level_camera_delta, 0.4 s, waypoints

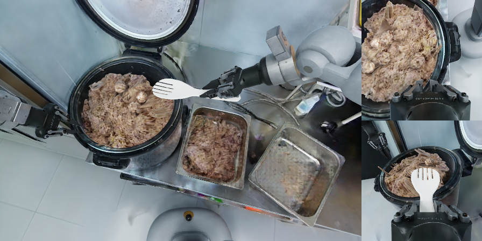R 69 497 313, -76 65 10, 30 21 93, 31. L -314 564 221, 31 94 15, -23 23 -94, 17. Camera 876, 0 91 40, 100 0 0

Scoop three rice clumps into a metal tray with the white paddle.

R450506499502500472469 L500500500500500500499
